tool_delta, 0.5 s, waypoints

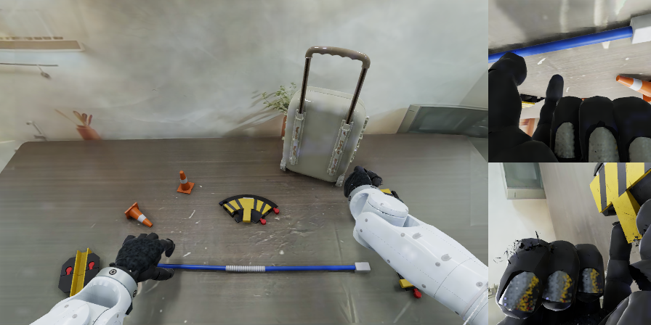R 335 661 452, 47 88 3, 8 -1 -100, 13, tips 16 -150 194, 13 -164 185, 3 -134 103, 12 -132 88, 23 -131 82. L -194 652 272, 42 91 4, -24 7 97, 33, tips -37 141 188, -32 176 182, -32 128 99, -19 132 92, -5 139 85. Camera 700, -2 74 67, 100 2 0

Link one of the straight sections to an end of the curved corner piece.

R510498485501500501487t500500500i500500500 L499500500500500500499t500500500i500500500
